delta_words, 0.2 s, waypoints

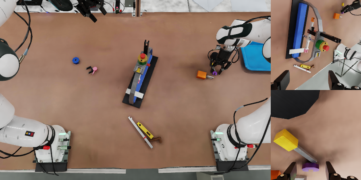R 573 1031 535, -13 85 -51, 97 0 -24, 54. L -168 592 601, 59 70 -41, 75 -66 -5, 70. Camera 1046, 0 93 36, 100 0 0

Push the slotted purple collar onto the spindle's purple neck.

R left 1 up 3 near 1 tipaway 0 open 1 L tipaway 0 open 1
